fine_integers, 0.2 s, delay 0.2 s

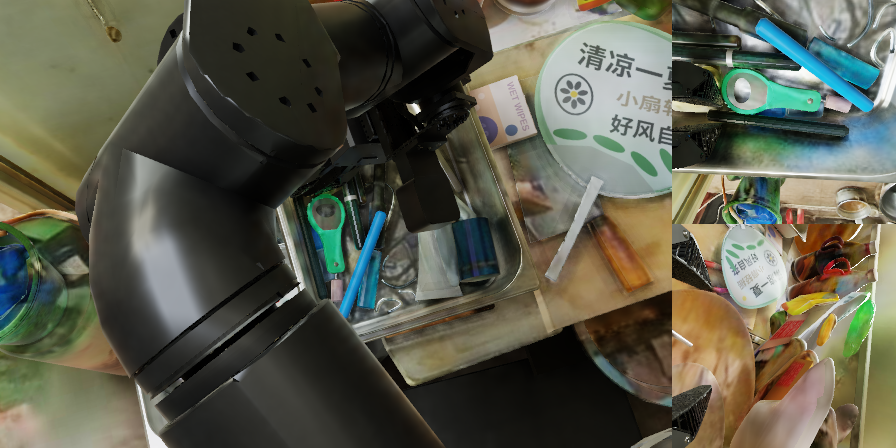R 267 -438 278, 75 32 -58, 39 -92 -2, 92. L 425 262 37, -3 52 -85, -6 85 52, 15. Camera 167 290 757, 27 -8 -96, -24 -97 1
26681,-43825,27809,-25823,-5048,-13235,9240,42460,26210,3697,1048,-30054,-8505,1534

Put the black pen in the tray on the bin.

26681,-43825,27809,-25823,-5048,-13235,9240,42492,26209,3652,1037,-30029,-8534,1347
